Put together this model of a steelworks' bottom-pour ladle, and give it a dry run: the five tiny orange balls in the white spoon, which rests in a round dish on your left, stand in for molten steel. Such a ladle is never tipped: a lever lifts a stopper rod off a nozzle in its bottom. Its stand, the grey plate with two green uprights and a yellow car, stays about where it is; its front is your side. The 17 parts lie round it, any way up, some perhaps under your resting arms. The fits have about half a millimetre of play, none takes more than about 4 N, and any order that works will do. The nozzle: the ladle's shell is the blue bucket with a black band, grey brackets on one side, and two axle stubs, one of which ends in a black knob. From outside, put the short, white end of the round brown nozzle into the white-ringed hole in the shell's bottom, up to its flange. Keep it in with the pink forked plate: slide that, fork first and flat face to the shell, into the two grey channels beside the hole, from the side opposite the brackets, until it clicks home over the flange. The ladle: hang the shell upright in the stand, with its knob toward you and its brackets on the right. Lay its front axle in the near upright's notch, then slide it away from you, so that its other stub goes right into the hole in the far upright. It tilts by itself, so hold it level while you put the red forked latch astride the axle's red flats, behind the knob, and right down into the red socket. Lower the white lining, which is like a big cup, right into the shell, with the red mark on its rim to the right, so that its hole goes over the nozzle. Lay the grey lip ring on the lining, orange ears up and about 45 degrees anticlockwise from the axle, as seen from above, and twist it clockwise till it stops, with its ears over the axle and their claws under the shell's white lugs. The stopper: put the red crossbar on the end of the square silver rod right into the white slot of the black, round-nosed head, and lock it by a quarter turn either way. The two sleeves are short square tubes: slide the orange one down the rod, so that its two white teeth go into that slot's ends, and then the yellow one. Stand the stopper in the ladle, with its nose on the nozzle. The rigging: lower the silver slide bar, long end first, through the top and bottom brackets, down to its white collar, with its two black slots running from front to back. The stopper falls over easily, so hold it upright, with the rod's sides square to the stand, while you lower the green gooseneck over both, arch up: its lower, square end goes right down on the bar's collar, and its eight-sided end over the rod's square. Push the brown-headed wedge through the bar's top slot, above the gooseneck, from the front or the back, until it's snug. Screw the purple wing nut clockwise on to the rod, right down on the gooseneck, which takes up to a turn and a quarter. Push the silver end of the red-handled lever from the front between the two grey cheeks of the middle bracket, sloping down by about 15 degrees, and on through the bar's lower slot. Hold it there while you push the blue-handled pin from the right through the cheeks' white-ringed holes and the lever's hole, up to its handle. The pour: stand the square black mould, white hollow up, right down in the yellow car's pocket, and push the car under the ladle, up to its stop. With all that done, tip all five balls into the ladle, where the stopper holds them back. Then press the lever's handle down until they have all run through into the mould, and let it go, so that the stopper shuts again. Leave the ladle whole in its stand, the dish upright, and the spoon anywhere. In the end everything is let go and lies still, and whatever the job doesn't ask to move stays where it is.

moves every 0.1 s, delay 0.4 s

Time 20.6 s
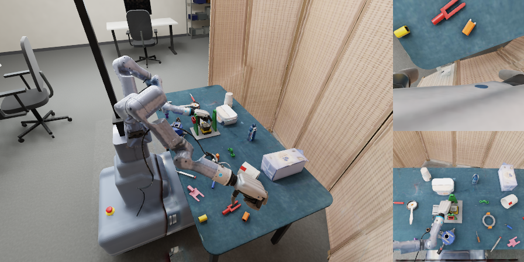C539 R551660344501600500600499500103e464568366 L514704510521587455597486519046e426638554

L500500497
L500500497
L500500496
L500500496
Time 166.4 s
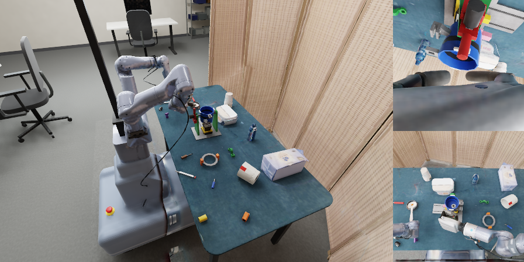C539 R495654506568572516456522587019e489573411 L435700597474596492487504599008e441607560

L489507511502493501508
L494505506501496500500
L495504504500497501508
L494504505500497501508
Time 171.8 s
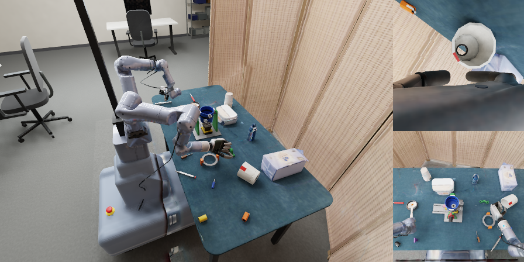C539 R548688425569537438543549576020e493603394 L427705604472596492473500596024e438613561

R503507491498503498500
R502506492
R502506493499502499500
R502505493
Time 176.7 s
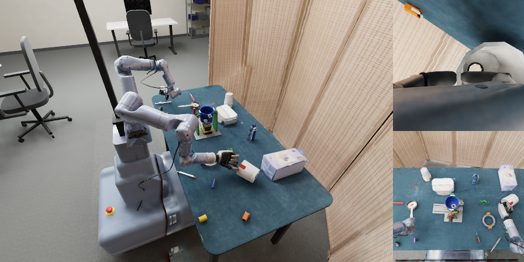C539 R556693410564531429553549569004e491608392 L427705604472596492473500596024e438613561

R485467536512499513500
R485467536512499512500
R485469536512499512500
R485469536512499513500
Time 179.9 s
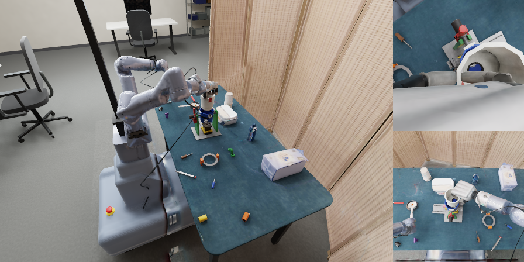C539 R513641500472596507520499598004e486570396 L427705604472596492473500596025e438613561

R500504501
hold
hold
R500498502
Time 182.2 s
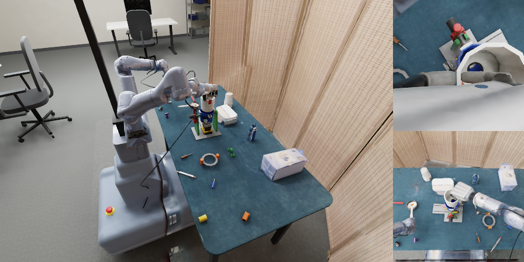C539 R513645501472596507524499597004e487571399 L427705604472596492473500596025e438613561

R500504500
R500504500
R500504500
R500504500
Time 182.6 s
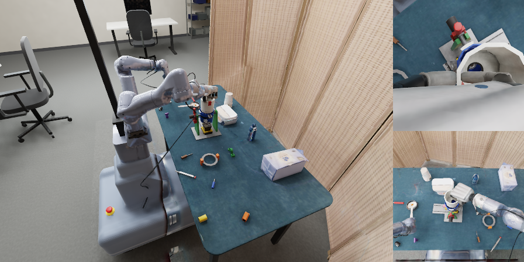C539 R513648501472596507524500597004e488573399 L427705604472596492473500596025e438613561

R500504500
R500504500
R500505500
R500507500
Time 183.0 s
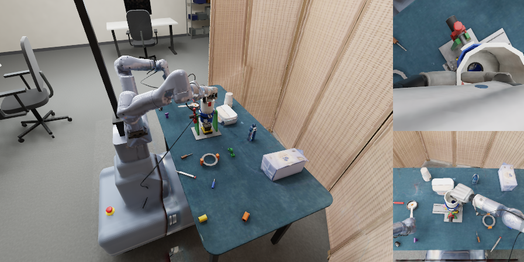C539 R513649501472596507524500597004e488574399 L427705604472596492473500596025e438613561

R500508500
R500505500
R500505500
R501507500
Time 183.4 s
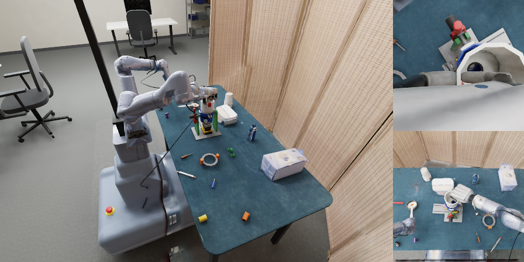C539 R513651501472596507524500597004e489575399 L427705604472596492473500596025e438613561

R500508500
R500505500
R500505500
R500507500
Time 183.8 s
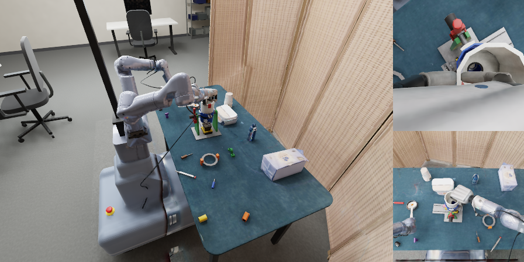C539 R513653501472596507524500597004e489577399 L427705604472596492473500596025e438613561

R500509500
R501505500
R501505500
R500507500
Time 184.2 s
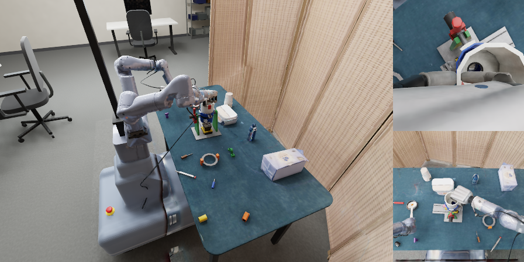C539 R513655502472596507524500597004e490578399 L427705604472596492473500596025e438613561

R500508499
R500505499
R500505500
R500506501
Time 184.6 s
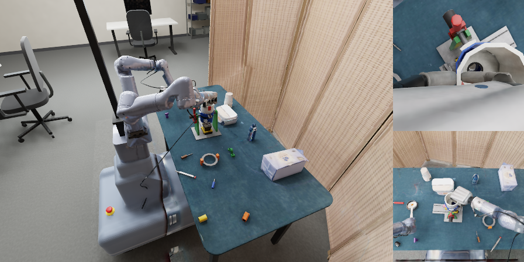C539 R513657502472596507524500597004e491580399 L427705604472596492473500596025e438613561

R500508500
R501508500
R500508500
R500508500
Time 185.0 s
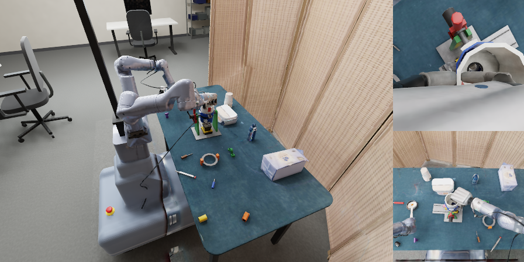C539 R513660502472596507524500597004e492582399 L427705604472596492473500596025e438613561

R500505500
R501505500
R501507500
R500506500
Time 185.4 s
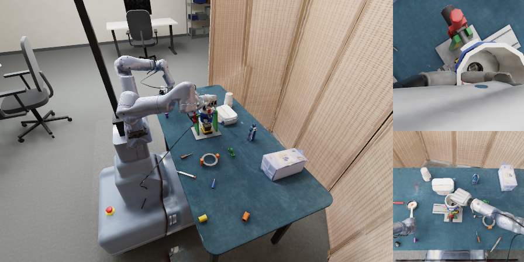C539 R513663502472596507524500597004e492585400 L427705604472596492473500596025e438613561

R501504500
R501504500
R501504500
R501503500
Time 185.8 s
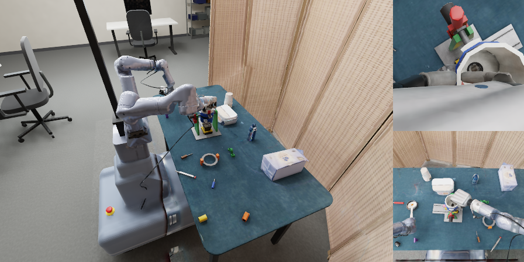C539 R513665502472596507524500597004e493587400 L427705604472596492473500596025e438613561

R501503500501500500500
R501504500
R501503500
R500500500
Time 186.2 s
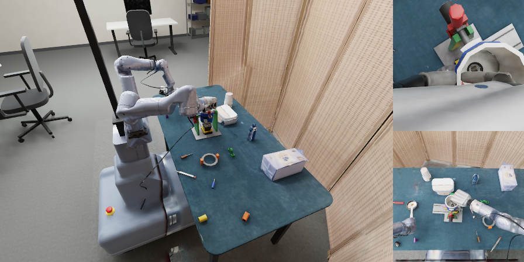C539 R513666502472596507524500597004e493589400 L427705604472596492473500596025e438613561

R500500500
hold
hold
R500501500
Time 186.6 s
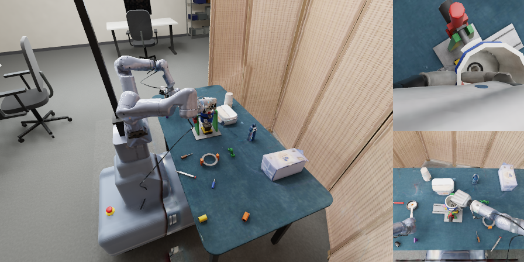C539 R513667502472596508523499597004e493590399 L427705604472596492473500596025e438613561

R500502500
R500503500
R500504498499500499500
R499503497
R499503497
R500503497
R500503497
R500503497
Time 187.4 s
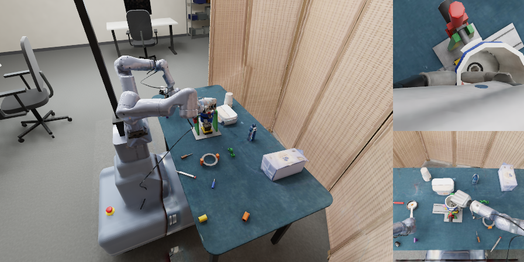C539 R513668502473596508524499597004e493591399 L427705604472596492473500596025e438613561

R500503498
R500503498
R500502498
R500502498
R500502498
R500502498
R500501499499500499514
R499501500499500499508
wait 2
R499500500500500501511
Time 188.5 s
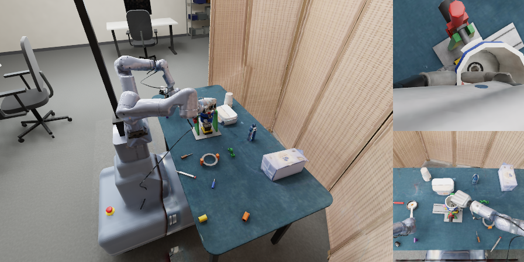C539 R513668502473596508524499597004e493590399 L427705604472596492473500596025e438613561

R499500500500500501511
R499500500500500501506
hold
hold
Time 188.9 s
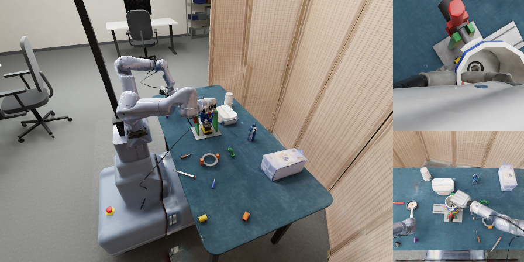C539 R513668502474596507524499597006e493590400 L427705604472596492473500596025e438613561

hold
R501493497
R502487492
R504481483501502499500
R506480475501504499500
R510493470500509499505
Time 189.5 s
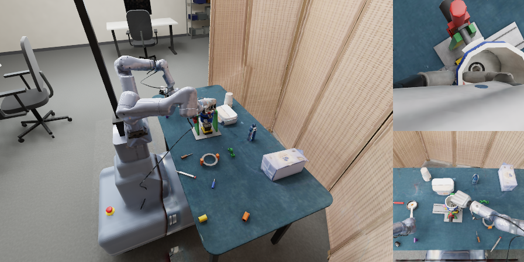C539 R513668501473596507524500597010e493589399 L427705604472596492473500596025e438613561

R511507469500514499505
R506511476500511500500
R507512477500511500505
R509515474500513500505
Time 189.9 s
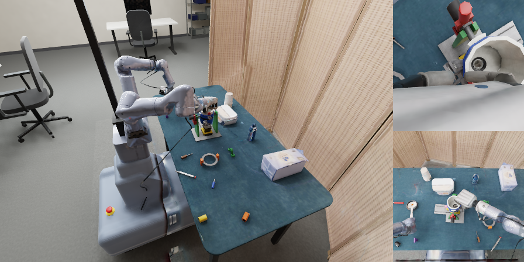C539 R515662493474596509528499596013e490584393 L427705604472596492473500596025e438613561

R507515476500511500500
R507516477500511500506
R507519475500513500505
R506518477500512500500
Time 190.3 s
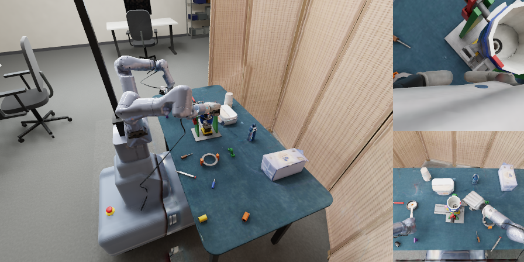C539 R518666483476596513544499590015e489583389 L427705604472596492473500596025e438613561

R506517477500511500506
R507519474500513500506
R507518476499512500500
R506518478499511500500
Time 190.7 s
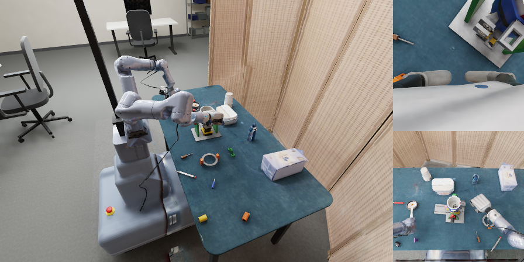C539 R521673473479596517559499581017e489588386 L427705604472596492473500596025e438613561

R507520476500512500500
R506520476499511500500
R507519477499512499500
R507519477500512500500
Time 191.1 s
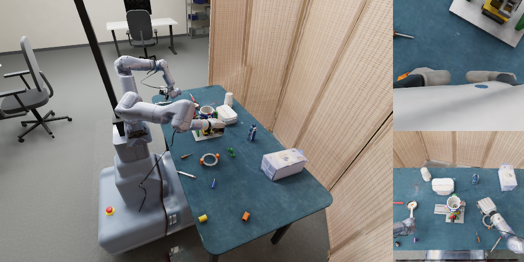C539 R525680463482596520572499569020e489594384 L427705604472596492473500596025e438613561

R506519477500511500500
R505511487499506500500
R503509491500505500500
R504508490500506500500
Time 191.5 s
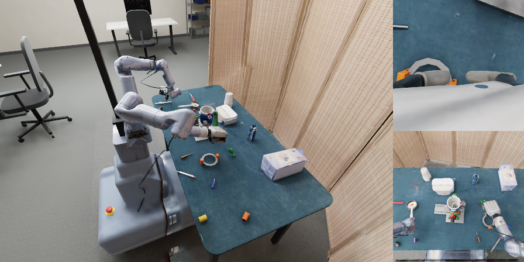C539 R527688453485597522583500556020e488602383 L427705604472596492473500596025e438613561

R503509489500506500500
R502507491500504500500
R501506493500503500500
R502505495500503499500
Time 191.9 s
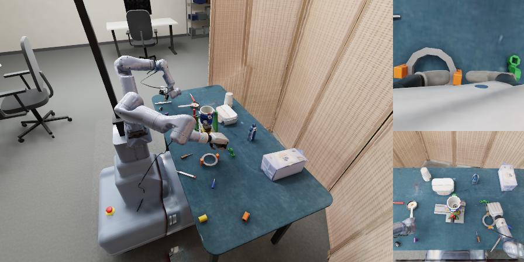C539 R530693447487597523588500547020e487607382 L427705604472596492473500596026e438613561

R502505495500503499500
R502505495500503500500
R502504495
R501503497500502500500
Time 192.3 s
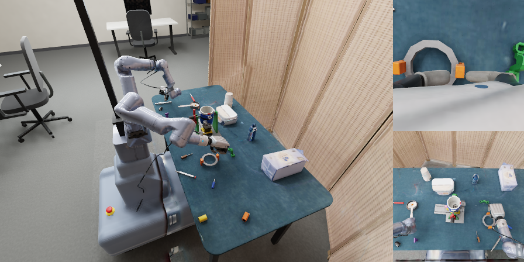C539 R531696443489597523591500542020e487610382 L427705604472596492473500596026e438613561

R500502499
hold
hold
hold
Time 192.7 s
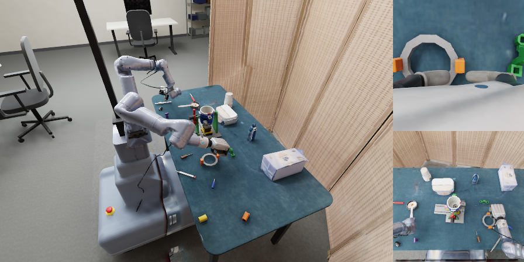C539 R532698441490597523592500539020e486612382 L427705604472596492473500596026e438613561

R499506503
R499510504
R498511504
R499509503
R499508503
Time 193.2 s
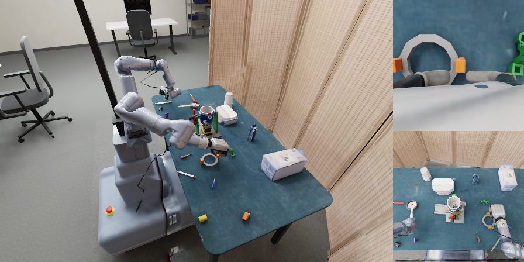C539 R531699441490597524593500538020e486613382 L427705604472596492473500596026e438613561

R499507502
R499507502
R499507502
R499506502
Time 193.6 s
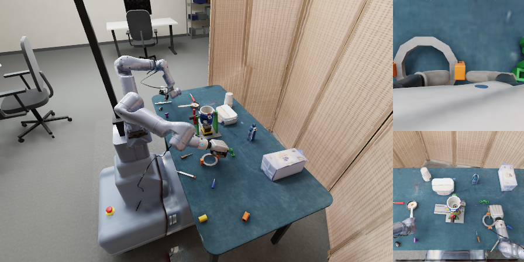C539 R531703443490597523593500538020e486617384 L427705604472596492473500596026e438613561

R499503501
hold
R499500501500499500489
R499500501500499500489
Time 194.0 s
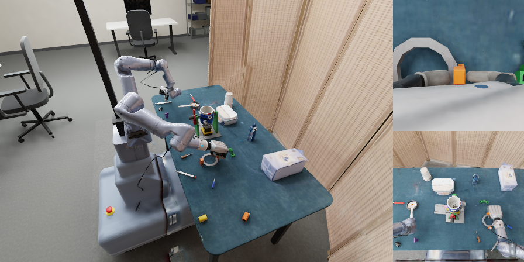C539 R531705443491597523593500538020e486619385 L427705604472596492473500596026e438613561

hold
hold
hold
hold
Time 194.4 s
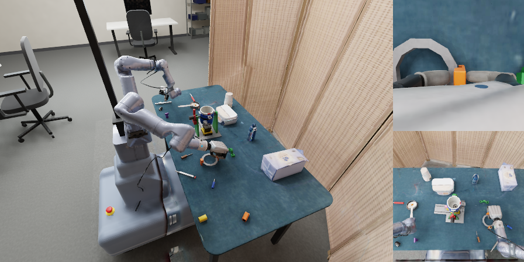C539 R531706443490597523592500538018e486620385 L427705604472596492473500596026e438613561

R500500500500500500495
R500500500500500500495
hold
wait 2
R500500500500500500492
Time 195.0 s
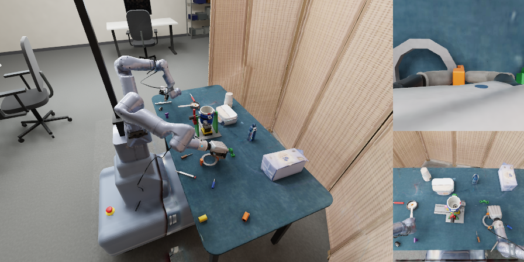C539 R531706443490597523592500539014e486620385 L427705604472596492473500596026e438613561

R500500500500500500492
R500500500500500500492
hold
hold
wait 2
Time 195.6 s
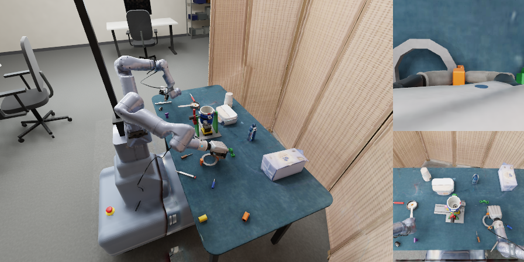C539 R531706443490597523592500539013e486619385 L427705604472596492473500596026e438613561

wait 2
R500487501
R500473501
R503459513500495500492
R502455525500491501492
R501452534500488501492
R500453535500487501492
R501454536500487501492
R500455537500487502492
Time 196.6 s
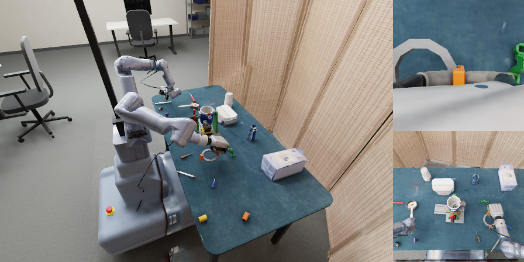C539 R530694446488597522590501543013e488609384 L427705604472596492473500596026e438613561

R498456539500487502492
R498457541500487501492
R497462545500487500492
R497465548501487500492
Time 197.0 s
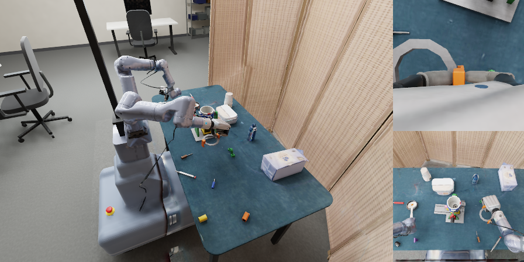C539 R530675460483597519581503558013e490590388 L427705604472596492473500596026e438613561

R495474543501490501492
R496482536501492500492
R496487533500493500492
R497492522500495500492
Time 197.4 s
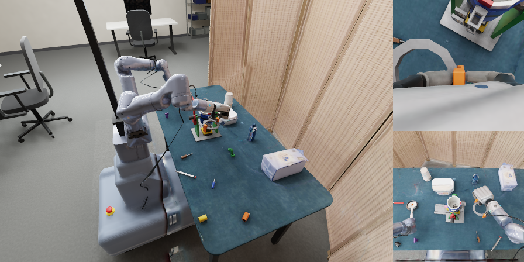C539 R529659477479597514569504573013e488574395 L427705604472596492473500596026e438613561

R495495524501495500492
R495497530501495499492
R492496537501493499492
R495498524500496500492
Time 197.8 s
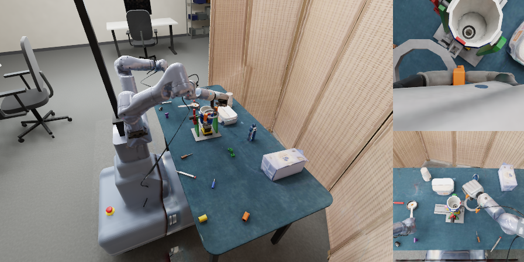C539 R528651492478597513560503580013e487569404 L427705604472596492473500596026e438613561

R495501522501497499492
R495503525501496498492
R492502526501495499492
R494500522501497499492
